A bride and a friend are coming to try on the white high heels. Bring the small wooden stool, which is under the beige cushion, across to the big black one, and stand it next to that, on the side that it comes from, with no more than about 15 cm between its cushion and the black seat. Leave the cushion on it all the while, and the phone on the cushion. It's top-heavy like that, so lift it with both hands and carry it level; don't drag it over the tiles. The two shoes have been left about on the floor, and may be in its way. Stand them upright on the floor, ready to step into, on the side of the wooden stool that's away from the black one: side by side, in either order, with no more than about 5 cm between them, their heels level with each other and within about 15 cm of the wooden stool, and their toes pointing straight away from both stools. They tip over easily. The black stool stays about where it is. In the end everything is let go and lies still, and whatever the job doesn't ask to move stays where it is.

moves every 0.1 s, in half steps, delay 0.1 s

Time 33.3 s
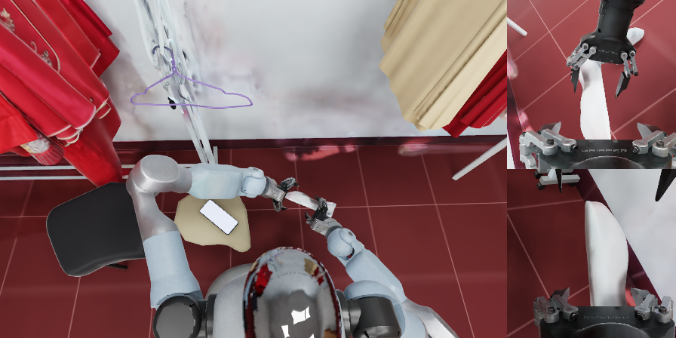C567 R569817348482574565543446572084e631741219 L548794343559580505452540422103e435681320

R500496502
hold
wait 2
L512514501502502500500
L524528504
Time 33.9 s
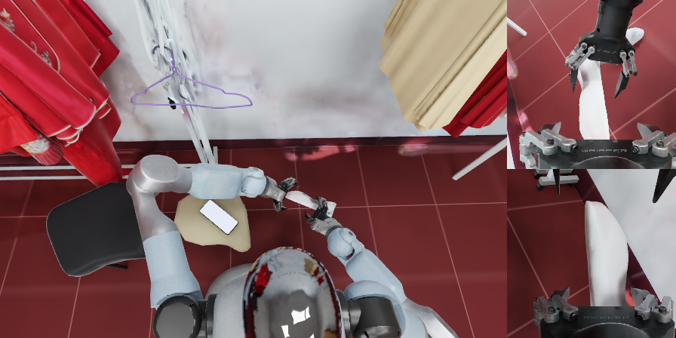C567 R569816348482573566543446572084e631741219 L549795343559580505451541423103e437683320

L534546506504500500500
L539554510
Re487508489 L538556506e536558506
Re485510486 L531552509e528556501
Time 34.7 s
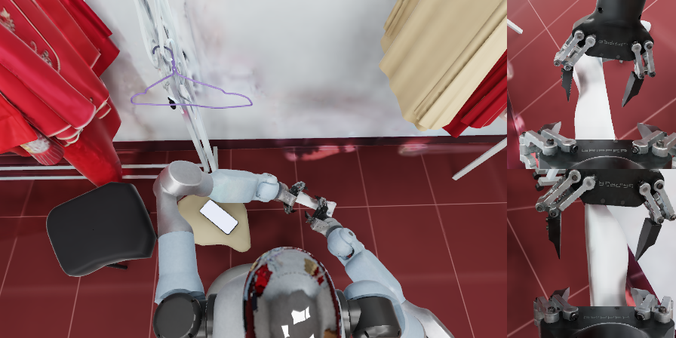C567 R569816348482573566544446572084e629742217 L561810345559580506451542424098e448696322

L498500504502500500460
L498500502502500500460
L498500502500500500460
L498500502500500500460
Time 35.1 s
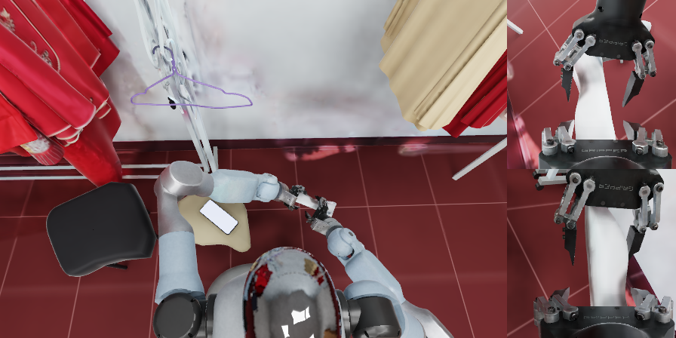C567 R569816348483573566543446572084e629742217 L561810345559580506451542424068e448697322

L498500502500500500460
R500498500500500500521
R500498498500500500521
R503486486500500500519e493498475
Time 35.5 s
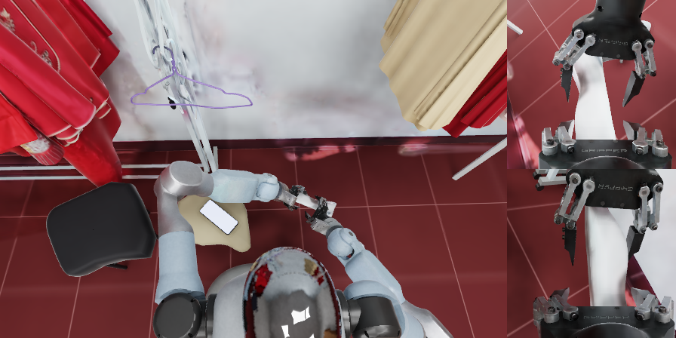C567 R568816348482573566543446572091e629742216 L561810345559580506451542424068e448697322

R509480475500500500506e494490463
R510462463
R513450453496500502500 L502496500502502500490
R510462467 L502496500
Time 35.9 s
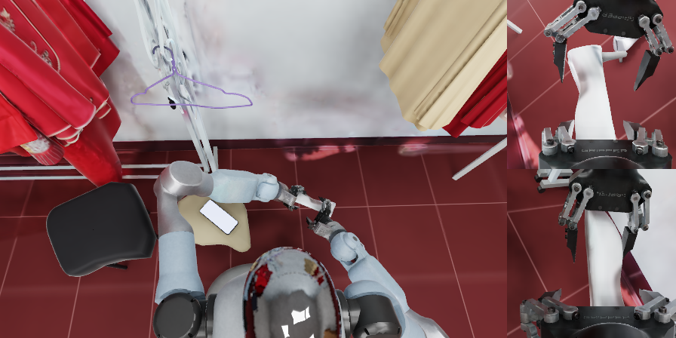C567 R570810342482573565544447572103e629739211 L560811345559581506450542424068e448696322

R508456477491500505500e504480476 L502492498508508501490
R511446469483502510500e506478479 L500488496514516501490
R510452485491502507500 L500488496510512501490e494496499
R509460495487500511500 L500486496514514503490e494494499
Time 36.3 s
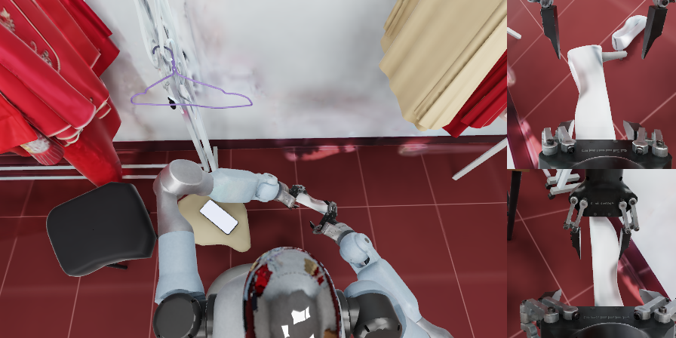C567 R572800337478577560547455576103e633733207 L560808345559581508445547431068e448694323

R509460491476502518500 L500482496520520504490
R519446510478502518500 L503476494522526504490
R515452514478500520500 L500476496522526504490
R522464520478500520500e518502544 L498476496522524504490e494482499
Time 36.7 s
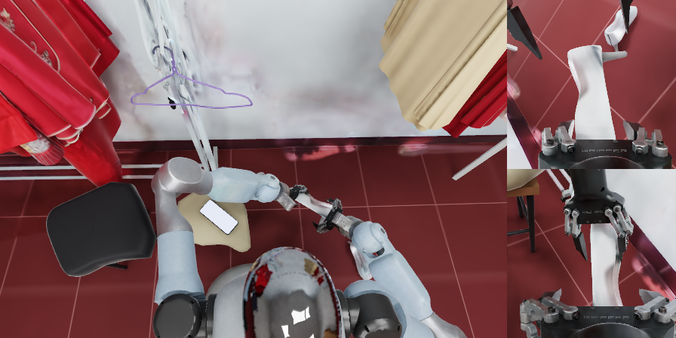C567 R572795334467583546552475582103e636731211 L560805345558581510435553446068e448691323

R522470520478500520500e517500548 L499478494522524504490e488488499
R524476523480500522500 L501476492522522504490
R524478523480498522500 L503474494522524504490
R524484521480496522500 L503474494522524504490
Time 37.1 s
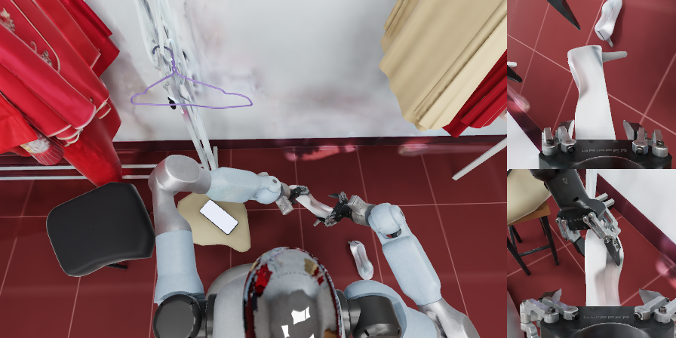C567 R574789336452582531552498585103e640730220 L560801344557581514426558467068e447687323

R520486522480494522500 L501476494523524506490e490490499
R518492520479494524500e526476559 L501476492523524506490e486496497
R518492520484494522500e524472555 L505476490518520504490
R521500512489496513500 L503484492512514503490
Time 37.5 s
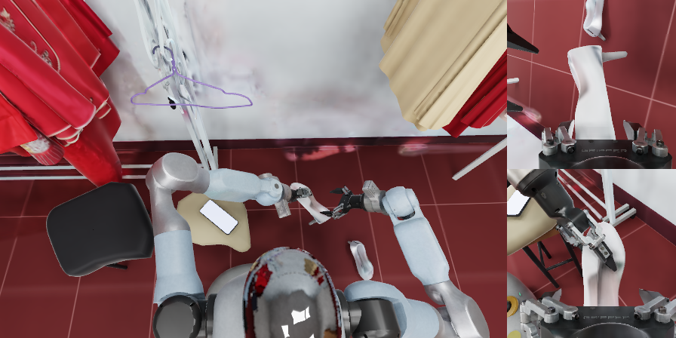C567 R575786339436575516545520587103e644728231 L560796343557581517420559490068e446683323

R513502509491496511500 L500488496512512503490
R507498509491496511500 L501490494512512503490e486506497
R509498511493496511500e515474534 L503486494512512503490e482512496
R507498509493496511500e519468532 L503488494508510501490
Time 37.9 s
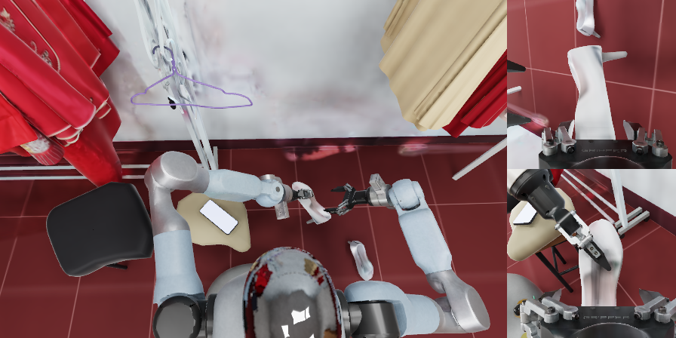C567 R575785341427568508538531587103e645726238 L560793342556581519417556504068e446681323

R514504505494498503500 L503492494506506501490
R508502505495498506500 L500492498506506503490
R505498507495496510500 L500490496508508503490e490508497
R505500507495496508500e509480527 L502492498508508503490e484516496
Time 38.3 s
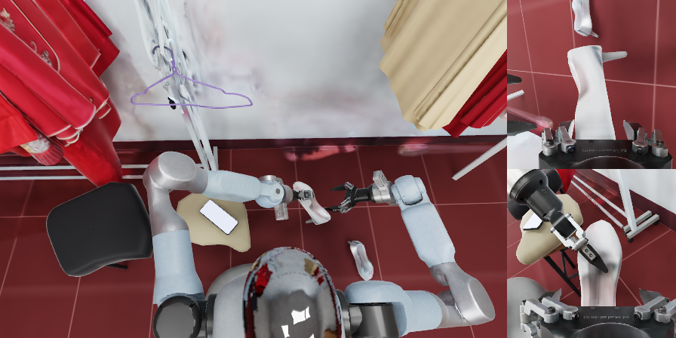C567 R576786341423564503534536587103e647722242 L560791341556581520417555511068e445681323

R505500507e512474519 L502496496
R508504503 L502498496
hold
hold
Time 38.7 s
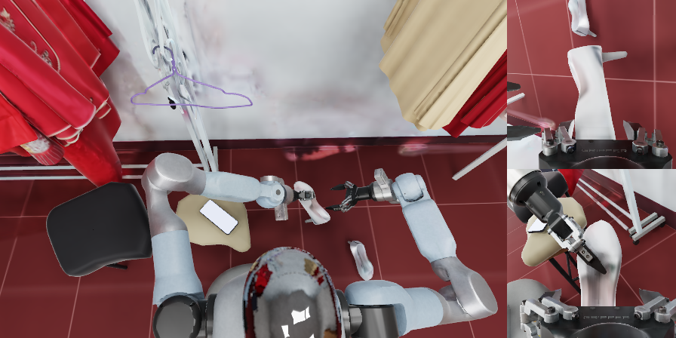C567 R576786341422563502532537587103e648721245 L561791341556580520417554513068e443683322

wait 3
R494496499498500504500 L490496501500500502490
R486492501497500508500 L480492500499500506490
R468482501498502516500 L464482502501500512490
R456478499498502520500e500500504 L452476501500500516490e475474491
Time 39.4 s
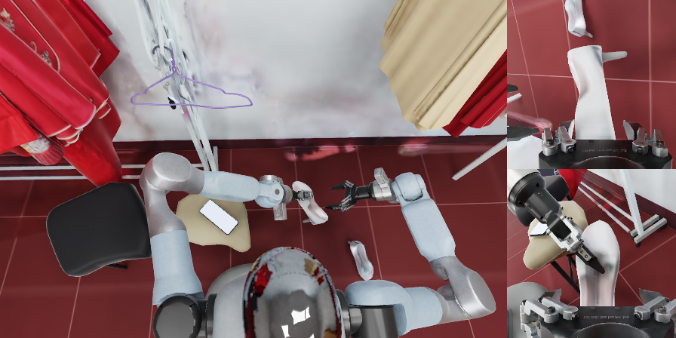C567 R573784342419559502531540586103e647722246 L557790341552583520415550513068e442680322

R450480499498500522500e499502508 L441472502498500518490e469472489
R452486497498500518500 L448472501498500518490
R458486500498500516500 L457474504501500514490
R474492497499500510500 L478484502499502508490
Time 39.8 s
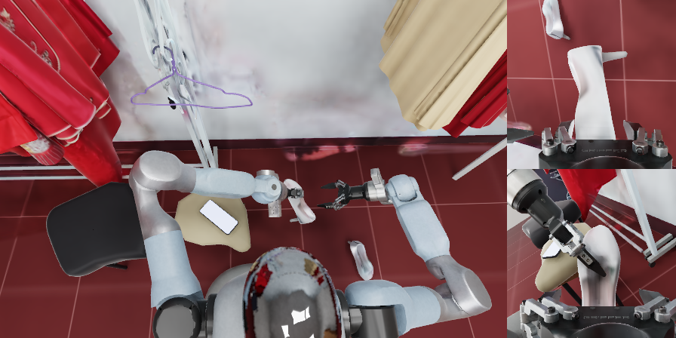C567 R564780342412547502526545585103e646724247 L546785341541589520409539512068e438674320

R478496500499500508500 L478488502499500508490
R476498499499500508500e503494508 L476488501499500508490e486496495
R476498499499500506500e505490511 L476486501499500506490e483498494
R484500500500500502500 L482490502499500506490
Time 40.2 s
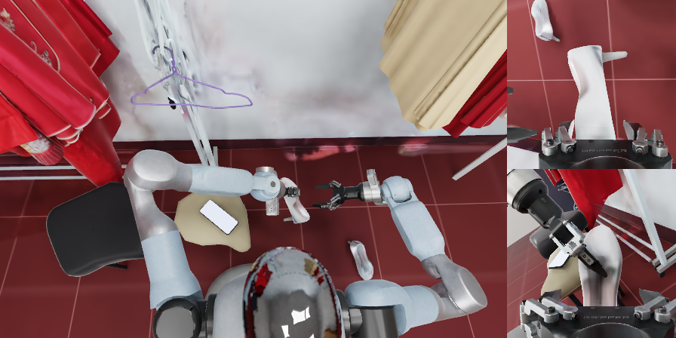C567 R559780342410543502524547585103e646725247 L541783341537591519407535512068e436671319

R484496500500500504500 L486494499
R486496499 L492494501
R488498499 L490496499500500504490
R488500499500498502500e503492508 L490496501
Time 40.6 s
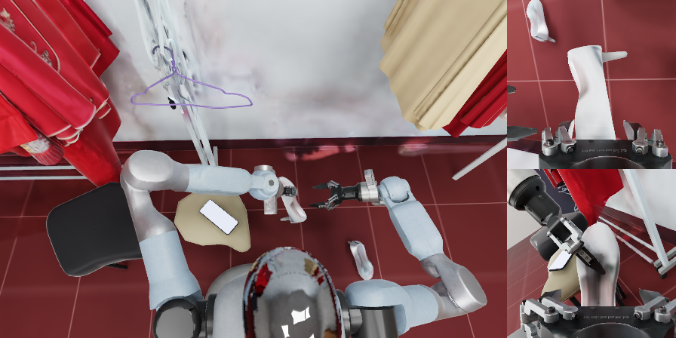C567 R558779342409542502523547585103e646725248 L539782341534592519406533512068e434671319

R486500499e503492510 L492494499e494502497
R490502501 L490496499500500504490e492504497
R490500501500500502500 L490496499
R492500499 L496498500
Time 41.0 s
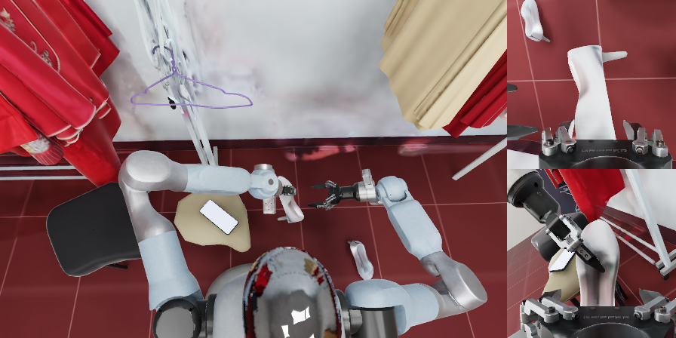C567 R555780342409541501522548585103e646724249 L537781341532593519405530512068e434670318

R496500498 L498500500
hold
hold
R482508498
R466516498
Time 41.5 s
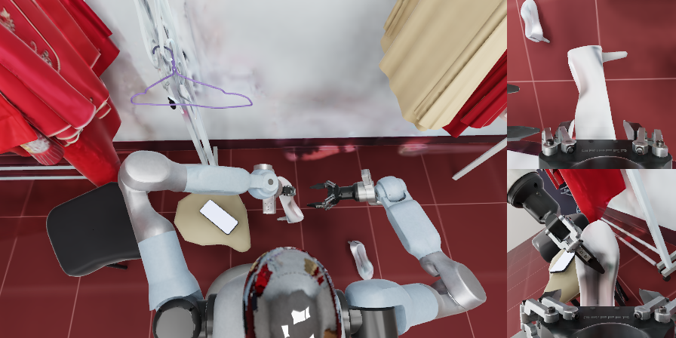C567 R554780343409540501522548585103e645726250 L537781341532593519405530512068e433670318

R444524496
R436528499
R456516497
R462512500
